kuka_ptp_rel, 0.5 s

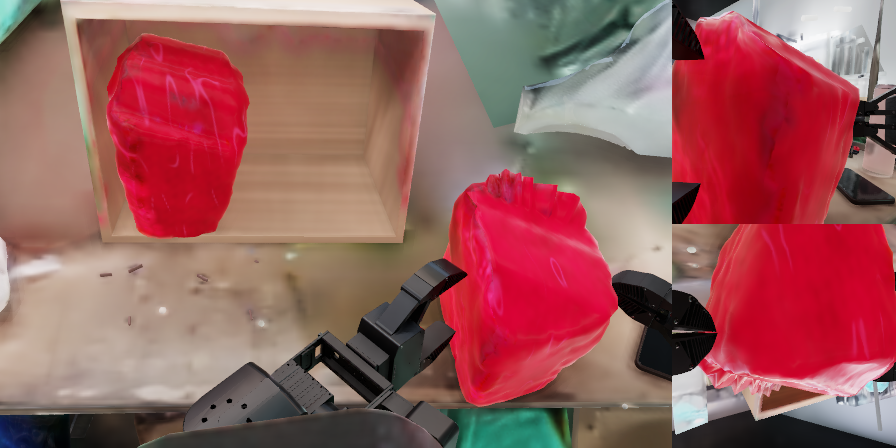R joints 98 -96 -56 -67 27 -45 -54, 433 -459 133, 78 62 -9, 12 -1 99, 0. L joints -42 10 -76 -87 -45 14 -2, 459 -273 126, 53 -85 -8, -14 0 -99, 94. Camera -4 8 857, 62 -17 -77, -20 -98 5

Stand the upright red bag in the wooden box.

R: PTP_REL {A1 -0.53, A2 -0.35, A3 -0.19, A4 -2.79, A5 -1.54, A6 1.93, A7 2.68}
L: PTP_REL {A1 -1.00, A2 -3.11, A3 -0.43, A4 3.76, A5 0.34, A6 -0.26, A7 0.54}
L: GRIP(94.3)
